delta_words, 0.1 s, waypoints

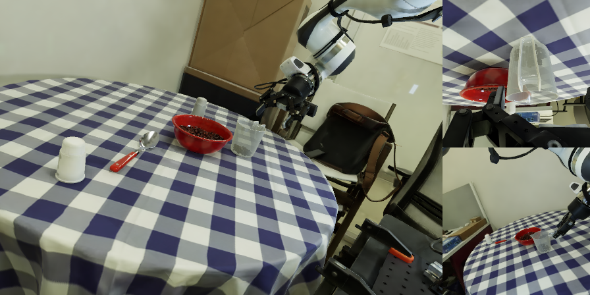R 208 208 812, -47 67 -58, 76 -3 -65, 88. Camera 306, 11 37 92, 96 -29 0

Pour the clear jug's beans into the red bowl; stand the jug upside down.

R left 6 down 44 near 6 tipnear 9 cw 4 tipleft 11 close 38
